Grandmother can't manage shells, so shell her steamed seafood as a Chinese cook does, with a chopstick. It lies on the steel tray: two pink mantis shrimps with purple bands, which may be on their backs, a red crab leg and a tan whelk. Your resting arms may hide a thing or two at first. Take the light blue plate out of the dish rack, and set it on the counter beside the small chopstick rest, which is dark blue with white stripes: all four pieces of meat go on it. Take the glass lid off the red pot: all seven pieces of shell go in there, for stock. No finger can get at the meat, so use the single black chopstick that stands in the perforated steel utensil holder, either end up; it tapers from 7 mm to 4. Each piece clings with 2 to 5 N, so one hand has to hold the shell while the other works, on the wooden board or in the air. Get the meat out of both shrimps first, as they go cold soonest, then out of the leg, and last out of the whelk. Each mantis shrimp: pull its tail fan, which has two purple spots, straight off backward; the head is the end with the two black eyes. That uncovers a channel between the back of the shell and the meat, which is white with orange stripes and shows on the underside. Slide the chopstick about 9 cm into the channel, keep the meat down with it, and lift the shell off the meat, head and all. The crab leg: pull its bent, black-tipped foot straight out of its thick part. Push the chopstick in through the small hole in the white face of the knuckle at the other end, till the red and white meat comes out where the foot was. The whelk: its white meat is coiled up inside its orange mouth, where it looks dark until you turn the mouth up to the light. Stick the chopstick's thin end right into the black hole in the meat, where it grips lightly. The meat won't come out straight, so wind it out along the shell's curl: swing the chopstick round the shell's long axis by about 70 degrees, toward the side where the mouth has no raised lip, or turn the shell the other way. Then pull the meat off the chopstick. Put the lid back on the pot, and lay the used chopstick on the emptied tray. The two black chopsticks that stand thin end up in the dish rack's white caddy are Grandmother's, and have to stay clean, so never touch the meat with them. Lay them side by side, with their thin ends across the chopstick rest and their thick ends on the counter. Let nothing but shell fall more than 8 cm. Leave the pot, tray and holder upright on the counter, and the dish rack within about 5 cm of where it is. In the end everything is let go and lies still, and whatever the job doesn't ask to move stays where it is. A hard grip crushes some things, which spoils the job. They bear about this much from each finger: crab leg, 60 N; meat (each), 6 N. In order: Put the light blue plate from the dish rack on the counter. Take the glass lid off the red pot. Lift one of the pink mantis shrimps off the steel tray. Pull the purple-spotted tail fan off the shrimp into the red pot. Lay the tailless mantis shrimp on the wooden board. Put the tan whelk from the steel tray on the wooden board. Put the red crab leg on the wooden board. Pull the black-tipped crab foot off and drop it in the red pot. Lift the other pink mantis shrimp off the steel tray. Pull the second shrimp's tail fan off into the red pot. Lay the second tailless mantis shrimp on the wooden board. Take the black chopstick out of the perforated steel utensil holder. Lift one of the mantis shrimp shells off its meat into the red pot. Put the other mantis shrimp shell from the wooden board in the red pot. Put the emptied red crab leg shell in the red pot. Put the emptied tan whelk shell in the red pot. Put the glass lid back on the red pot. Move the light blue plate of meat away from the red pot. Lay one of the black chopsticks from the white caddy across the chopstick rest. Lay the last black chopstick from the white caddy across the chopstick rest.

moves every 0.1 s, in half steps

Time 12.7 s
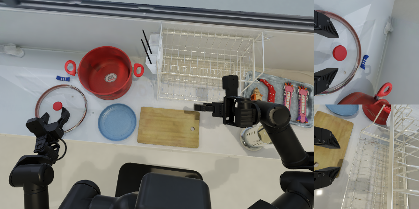C573 R551716310462587532592535515047e621678231 L379734311474559577595500532074e405697177

R641486502496516486507
R639492501498516487500
R639502503500516487500
R635510502500516487500
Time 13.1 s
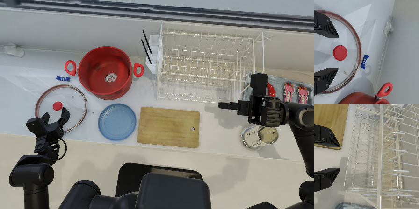C573 R579715311474590535596526504052e629669222 L379735311474559577595500532074e405697177

R637522503501516488500
R636526504506516487500
R634534504506516487500
R632536505506516487500
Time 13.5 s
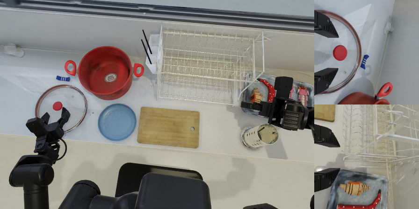C573 R606720313487590542598517494052e633665214 L379735311474559577595500532074e405696177

R632538505506516487500
R630538503508514488500
R629538502507514490500
R630538503505516489500
